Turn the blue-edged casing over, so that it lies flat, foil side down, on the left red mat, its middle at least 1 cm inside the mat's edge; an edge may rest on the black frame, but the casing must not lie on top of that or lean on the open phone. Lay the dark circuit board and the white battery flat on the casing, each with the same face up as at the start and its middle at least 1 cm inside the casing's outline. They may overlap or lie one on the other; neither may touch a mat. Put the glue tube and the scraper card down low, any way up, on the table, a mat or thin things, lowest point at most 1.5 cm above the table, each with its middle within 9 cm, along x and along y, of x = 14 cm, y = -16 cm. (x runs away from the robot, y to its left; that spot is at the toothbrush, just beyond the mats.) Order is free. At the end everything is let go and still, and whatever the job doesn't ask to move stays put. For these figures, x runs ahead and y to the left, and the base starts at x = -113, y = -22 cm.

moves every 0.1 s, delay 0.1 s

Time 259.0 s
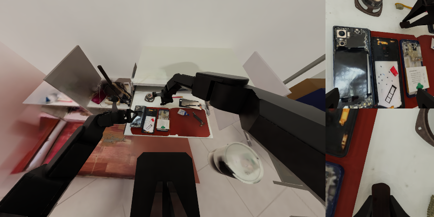C560 R505645344468594492481502598017e564555308 L461618309548570552587453483083e401587216

R496500506
R495498505
R495496504
R495496503
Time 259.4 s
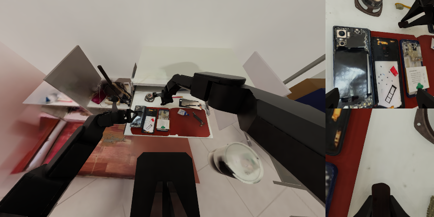C560 R505647345468595492481501598017e562555308 L461618309548570552587453483083e401587216

R496496503
R496496503
R496496503
R496496503
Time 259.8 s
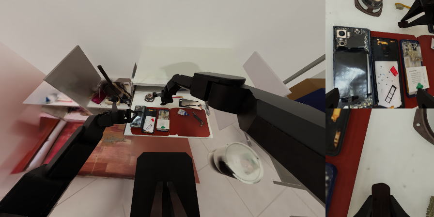C560 R505647345468594492481501598017e561555308 L461618309548570552587453483083e401587216

R497496502
R497496502
R498496502
R498496502
R498497501
R498498501
R498498501
R499498501e502502499
R499498501e503502499
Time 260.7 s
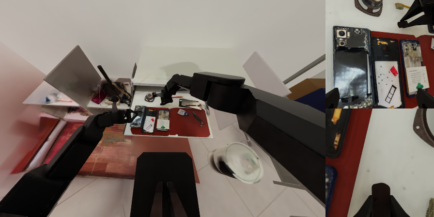C560 R505647346468595493480500598017e561555308 L461618309548570552587453483083e401587216

R497498499
R500502497
R501502497
R501502497
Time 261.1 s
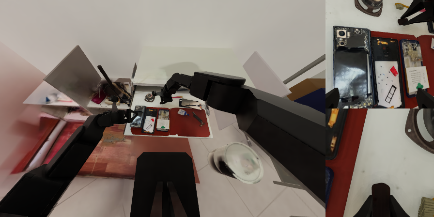C560 R504646347467594494481500598017e561556308 L461618309548570552587453483083e401587216

R501502497
R501502498
hold
hold
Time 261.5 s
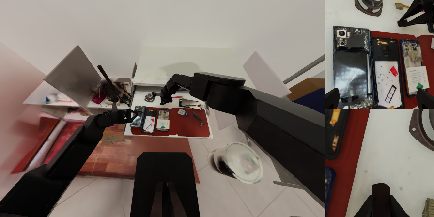C560 R504646346467594493481500598017e562556308 L461618309548570552587453483083e401587216

hold
R501499500500500500518
R501500500500500500518
R500500500500500500515
hold
